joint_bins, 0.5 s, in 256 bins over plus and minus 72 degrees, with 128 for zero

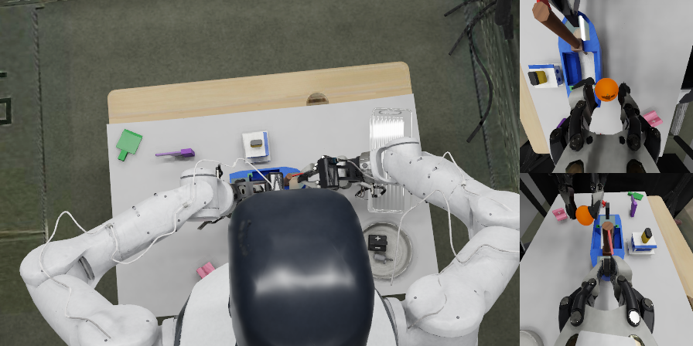R joints -38 -46 -7 -65 -70 -35 -40, 321 -96 100, -2 93 -38, 100 2 0, 11. L joints 50 -55 -15 -100 56 -26 -48, 269 24 112, -1 -46 -89, -100 0 1, 39. Camera 93 29 1625, 16 -1 -99, -9 -100 0

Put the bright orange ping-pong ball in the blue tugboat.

128 128 128 128 128 128 128 0 123 114 128 148 129 123 131 0
